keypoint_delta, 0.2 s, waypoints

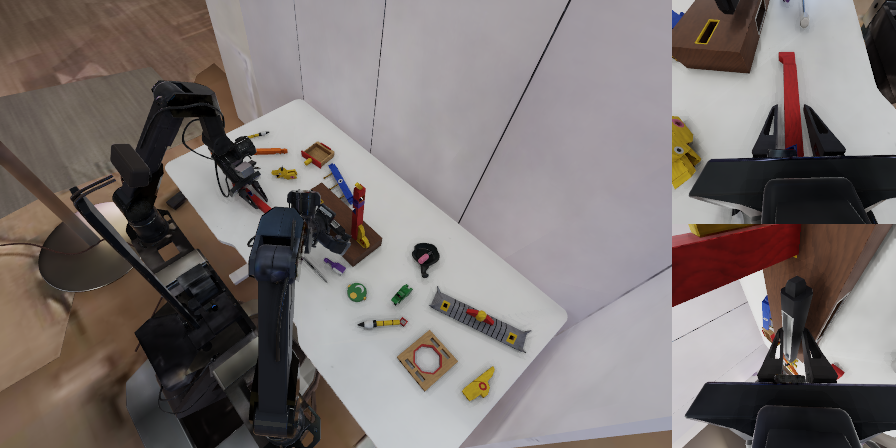R -24 827 583, 34 67 66, -53 72 -46, 25. L -239 878 690, 63 51 -59, -69 0 -73, 37. Camera 900, 0 82 57, 100 0 0

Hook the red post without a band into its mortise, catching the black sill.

R500500500487518489513483511 L505505495496500495502500501
